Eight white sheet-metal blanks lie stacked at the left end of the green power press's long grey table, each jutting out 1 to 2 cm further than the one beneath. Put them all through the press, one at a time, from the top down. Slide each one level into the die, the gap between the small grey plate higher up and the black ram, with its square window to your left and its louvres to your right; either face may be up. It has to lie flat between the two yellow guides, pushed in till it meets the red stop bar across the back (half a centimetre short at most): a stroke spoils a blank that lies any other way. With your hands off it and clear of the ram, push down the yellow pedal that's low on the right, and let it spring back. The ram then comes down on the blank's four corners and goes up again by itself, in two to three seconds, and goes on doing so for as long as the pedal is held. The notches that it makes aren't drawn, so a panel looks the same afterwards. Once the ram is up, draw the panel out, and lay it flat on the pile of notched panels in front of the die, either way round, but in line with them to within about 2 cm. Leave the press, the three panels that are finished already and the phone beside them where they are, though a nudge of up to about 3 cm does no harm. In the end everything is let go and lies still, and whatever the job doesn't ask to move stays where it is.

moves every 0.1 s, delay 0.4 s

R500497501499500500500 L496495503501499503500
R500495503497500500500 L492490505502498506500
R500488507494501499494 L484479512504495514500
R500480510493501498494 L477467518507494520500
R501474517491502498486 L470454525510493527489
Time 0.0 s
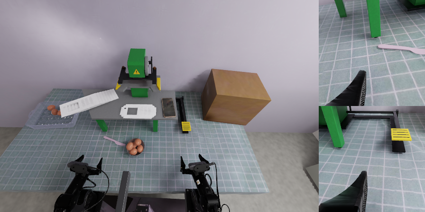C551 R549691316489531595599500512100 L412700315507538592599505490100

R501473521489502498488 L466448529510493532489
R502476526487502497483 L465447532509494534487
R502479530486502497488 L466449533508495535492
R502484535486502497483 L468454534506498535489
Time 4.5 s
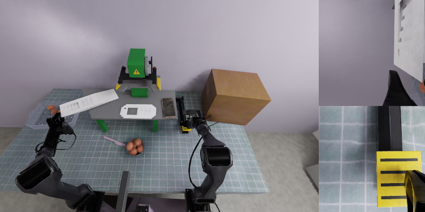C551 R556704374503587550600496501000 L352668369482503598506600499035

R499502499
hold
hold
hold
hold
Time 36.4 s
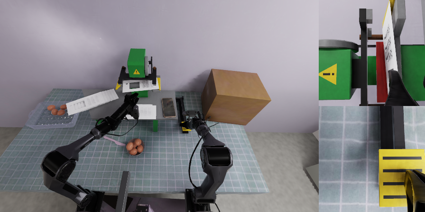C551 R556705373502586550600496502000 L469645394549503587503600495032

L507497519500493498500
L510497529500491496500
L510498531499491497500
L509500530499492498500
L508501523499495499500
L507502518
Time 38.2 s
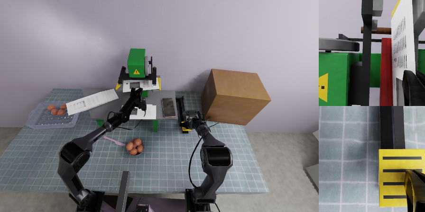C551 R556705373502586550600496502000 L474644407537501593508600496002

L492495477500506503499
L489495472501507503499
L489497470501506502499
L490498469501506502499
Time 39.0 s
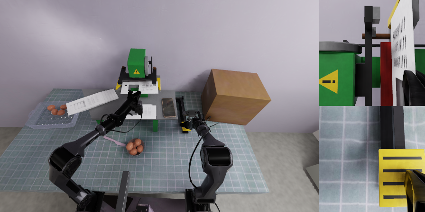C551 R556705373502586550600496502000 L472643398545503589505600495002

L501496486503501499499
L499496492
L498496495
L498496495
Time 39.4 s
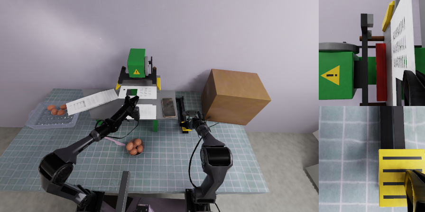C551 R556705373502586550600496502000 L471644390548504588503600494002

L498496495
L498495495
L499495496
L499495498
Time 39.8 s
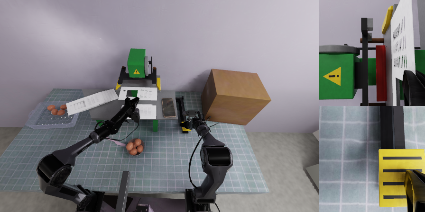C551 R556705373502586550600496502000 L471645388548504588503600494002

L500496499
L499496500
L500496500
L500496500
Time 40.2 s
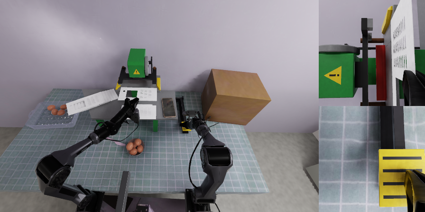C551 R556705373502586550600496502000 L471645388548503588503600494002

L499497500
L499497500
hold
hold
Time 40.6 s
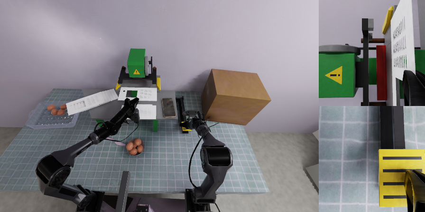C551 R556705373502586550600496502000 L471644387548503588503600495002

hold
hold
L499500503
L499501506
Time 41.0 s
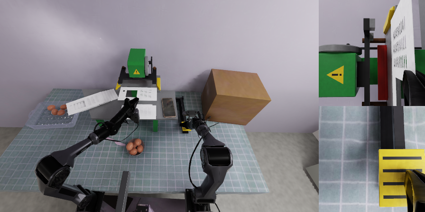C551 R556705373502586550600496502000 L471644387548502588504600495002

L498502512
L497504518
L498506523
L499508525
L499507526
L499507526
L499507526
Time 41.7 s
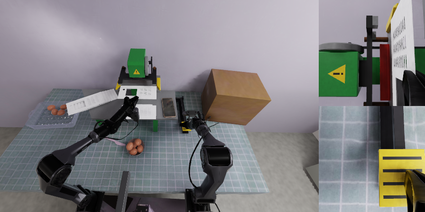C551 R556705373502586550600496502000 L470643389548501587504600496002

L499508527
L499509527498499502499
L499510527497499502499
L499510526497499501499
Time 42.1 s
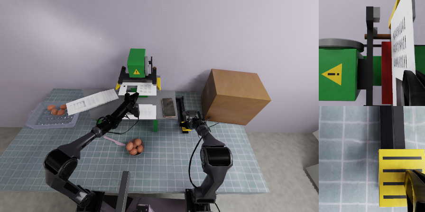C551 R556705373502586550600496502000 L470643397548500588505600498002

L498510525497499501499
L498510519497499501499
L498510514497499501499
L498509509497499501499
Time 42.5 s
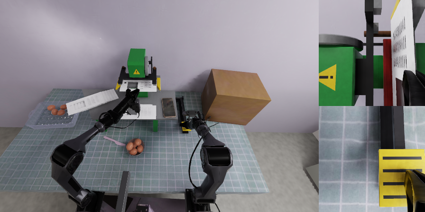C551 R556705373502586550600496502000 L470643405548499588505600498002

L498508508
L498509507498499501532
L497509507498499501532
L497510499498499501521
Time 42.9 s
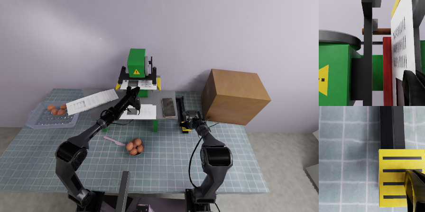C551 R556705373502586550600496502000 L470643409548500588504600498002

L498512490497499501500
L499513473497500502500
L500510457497500501500
L501507458
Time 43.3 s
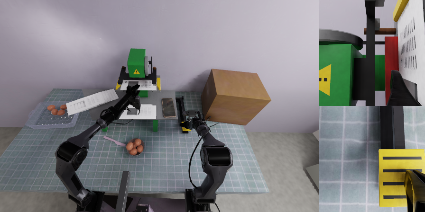C551 R556705373502586550600496502000 L470642410548499588505600498031

L501506466
L500507482
L500508491
L501508497497500501500
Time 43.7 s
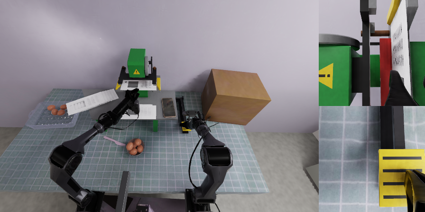C551 R556705373502586550600496502000 L469644401548501588503600497032

L501508498497500501500
L501509498497501501500
L501509498497501501500
L501508498497500501500
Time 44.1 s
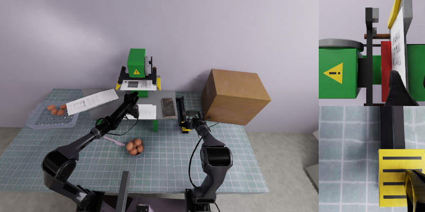C551 R556705373502586550600496502000 L469643395548500588504600498032

L501507499
L501505499
L500503500
hold
hold
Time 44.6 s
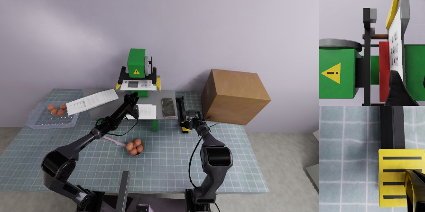C551 R556705373502586550600496502000 L469644394548501588504600497032

hold
R500510501
R500520501
R500527501
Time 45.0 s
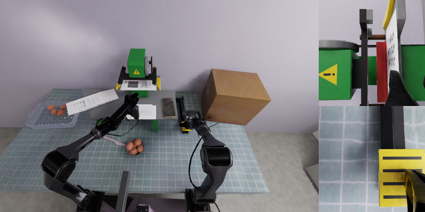C551 R556705373502586550600496502000 L470645394548502588503600495032

R500531500
R499532497
R498535493495500500500
R498531491494499500500
R498528489493499500500
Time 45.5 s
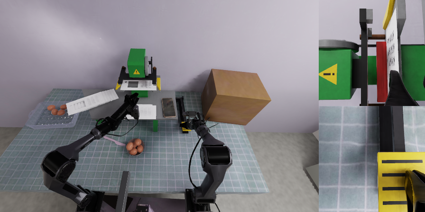C551 R556707375503584554600496502000 L470645394548503588503600495032

R498512488492499501500
R497498487492500501500
R498489487492500501500
R498481489493500501500
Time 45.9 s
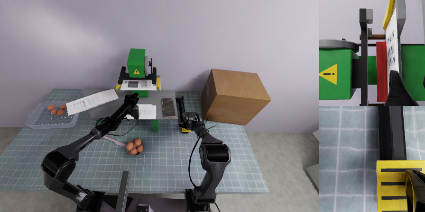C551 R557710377503582557600496501000 L470645394548503588503600495032

R499486493495500500500
R500492497
R500497500
R500497501
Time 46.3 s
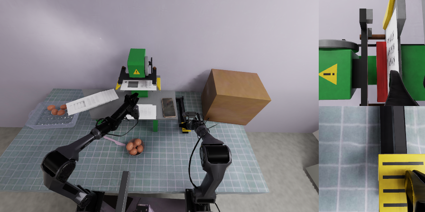C551 R556708374502585553600496502000 L470645394548503588503600495032

R500497502
R500497501
R500498501
hold
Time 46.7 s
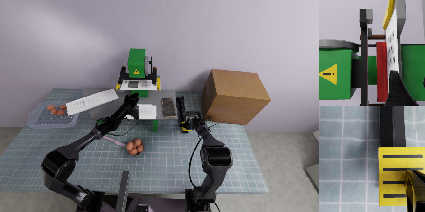C551 R556706373502587550600496502000 L470645394548503588503600495032

R500511501
R500522501
R500531501
R499537498
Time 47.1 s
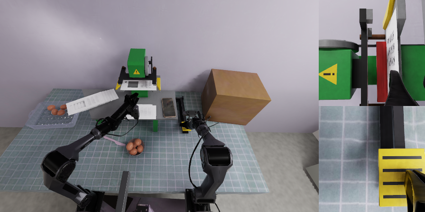C551 R556705373502587550600496502000 L470645394548503588503600495032

R499536496
R498540491495499500500
R498536488494499500500
R497532487493499500500
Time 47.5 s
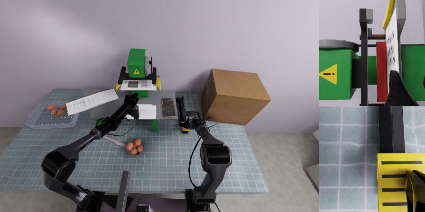C551 R556707375503585553600496501000 L470645394548503588503600495032

R497513486492499500500
R497494485492499500500
R497484486493499501500
R498477490496499500500
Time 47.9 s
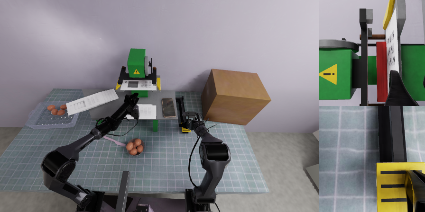C551 R557710377503582557600496501000 L470645394548503588503600495032

R498492490495500500500
R499499493496500500500
R499500498
hold
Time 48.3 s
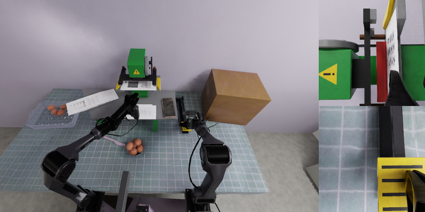C551 R556707376502584554600496502000 L470645394548503588503600495032

hold
hold
hold
hold
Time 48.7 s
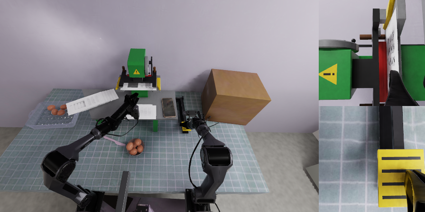C551 R556705373502586550600496502000 L470645394548503588503600495032

hold
hold
hold
hold
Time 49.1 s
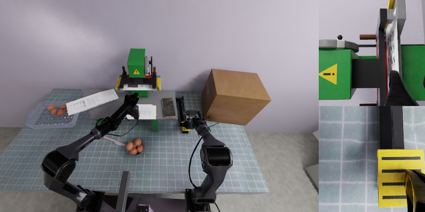C551 R556705373502586550600496502000 L470645394548503588503600495032

hold
hold
hold
hold
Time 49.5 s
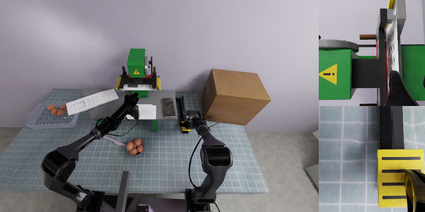C551 R556705373502586550600496502000 L470645394548503588503600495032

hold
hold
hold
hold
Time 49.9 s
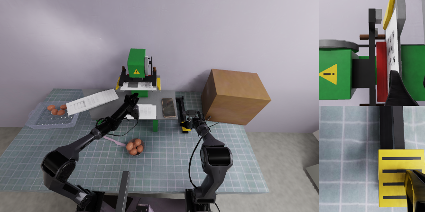C551 R556705373502586550600496502000 L470645394548503588503600495032

hold
hold
hold
L499499505
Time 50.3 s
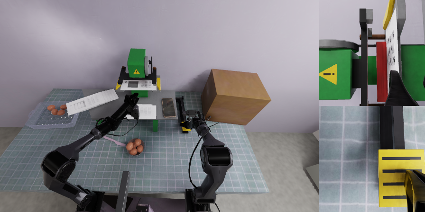C551 R556705373502586550600496502000 L470645394548503588503600495032

L499499511
L498499523
L496499534
L497501536
L499502533
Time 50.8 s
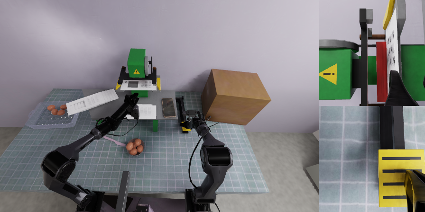C551 R556705373502586550600496502000 L470645394548502588504600495032

L501502523
L501501515
L500500509
L498500506
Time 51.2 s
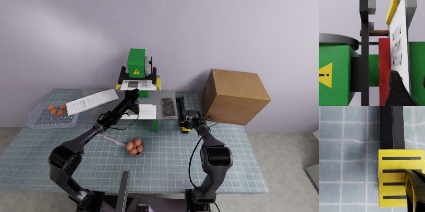C551 R556705373502586550600496502000 L469644404548502588503600496032

L498500504500499500468
L498501504500499500468
L498501504500499501483
L498501504
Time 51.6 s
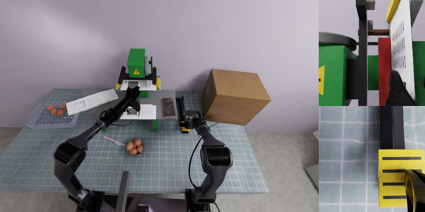C551 R556705373502586550600496502000 L470645408548503587503600495032

L499500499
L499499494500500500500
L500499477
L501498461500501500499
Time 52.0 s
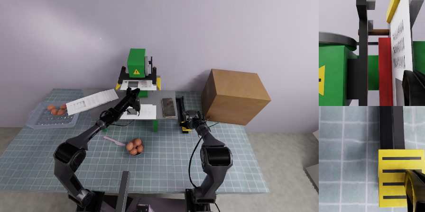C551 R556705373502586550600496502000 L470645408548503588503600495002

L503498442
L504498431
L502502428
L500506430
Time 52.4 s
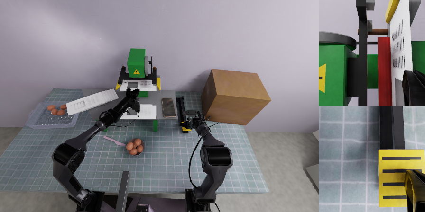C551 R556705373502586550600496502000 L470645404548503588503600494002

L499521444502500499499
L499534457
L498542471503500499499
L497541478505500499499
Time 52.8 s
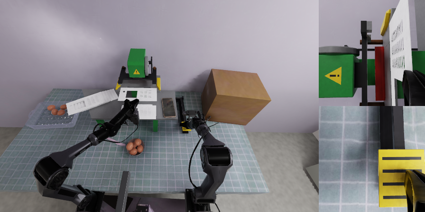C551 R556705373502586550600496502000 L471645383550503587503600494002

L497534487505500497499
L501530491504501497499
L502517497504501497499
L502507502504501498499
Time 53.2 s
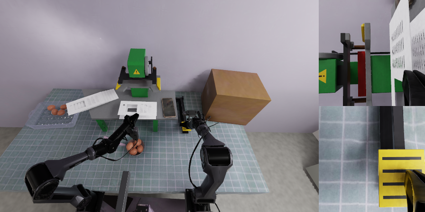C551 R556705373502586550600496502000 L471660368550507586501600492002

L501503507
L500501511
L500500512
L500499510
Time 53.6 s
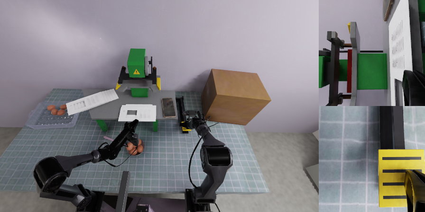C551 R556705373502586550600496502000 L470670366550503587503600494002

L501499506
L501499503
L501499502501500500532
L501499502501500500532
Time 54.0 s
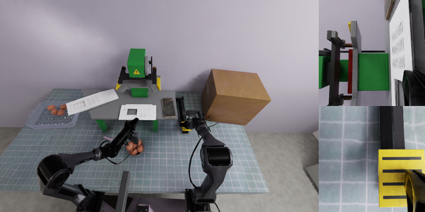C551 R556705373502586550600496502000 L470670369550502587504600496002

L500498497501500500522
L498498492
L496497481
L494496471
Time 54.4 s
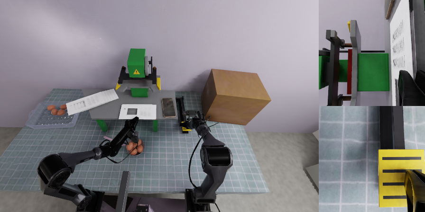C551 R556705373502586550600496502000 L470670370550502587504600495020

L494494473
L494494478
L495495487
L497496492
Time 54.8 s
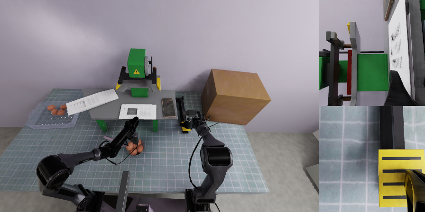C551 R556705373502586550600496502000 L470670369550503586503600495033

L498497496
L498497496
L498497497
L498497496
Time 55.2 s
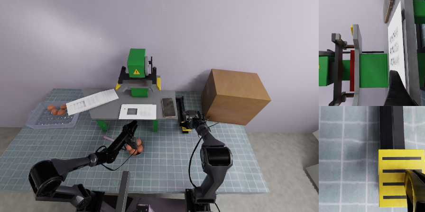C551 R556705373502586550600496502000 L469669362550503586503600495033

L498498497
L499499498
hold
hold
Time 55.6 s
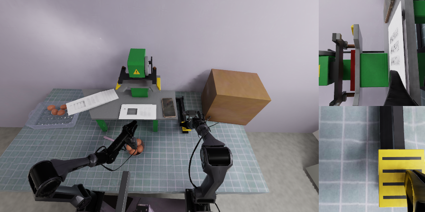C551 R556705373502586550600496502000 L469669361550502586503600496033

hold
L491500500500499500500
L483500499500497500500
L463501499499493500500
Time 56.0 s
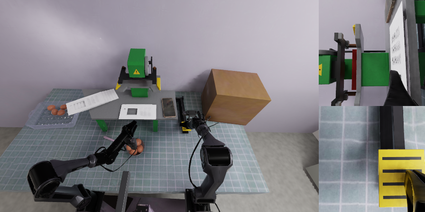C551 R556705373502586550600496502000 L468668361550502587503600496033

L447501499499490500500
L429502498499487500500
L419504497499485500500
L415505496498485501500
L415505496498485501500
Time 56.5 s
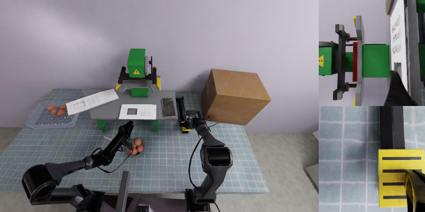C551 R556705373502586550600496502000 L461667360546501589504600497033

L415506498497485501500
L416507500497486501500
L416507503497486500500
L416505505497487500500
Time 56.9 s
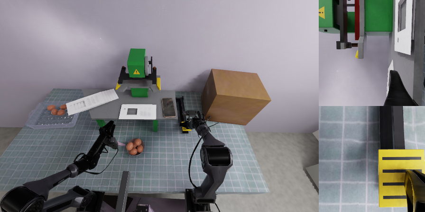C551 R556705373502586550600496502000 L431667358527499596505600499033

L417502511498488499500
L417502514499489499500
L426502519499491499500
L433503523499492499500
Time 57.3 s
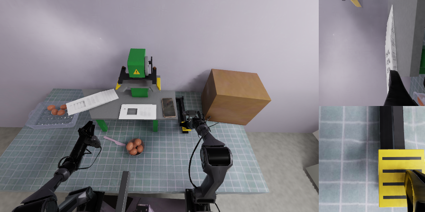C551 R556705373502586550600496502000 L401668357507501600504600498033

L449503529499494499500
L460503532499496499500
L474504529499498498500
L483505527499498498500
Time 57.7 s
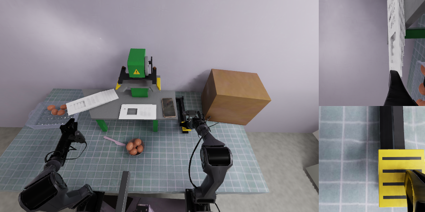C551 R556705373502586550600496502000 L374668361494502600504600498033

L490505519498498498500
L493505514498498499500
L493505508
L493506505
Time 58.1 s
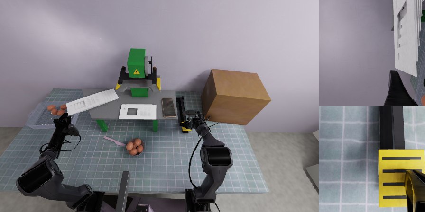C551 R556705373502586550600496502000 L363668370491501600504600499033

L494506504
L494506503
L494505503
L494505503
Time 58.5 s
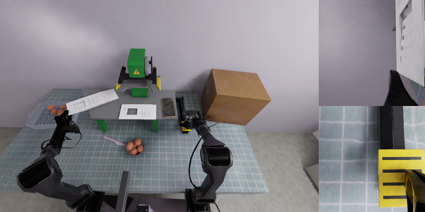C551 R556705373502586550600496502000 L363668374491501600504600499033

L495504502
L497503501
L498501501
hold
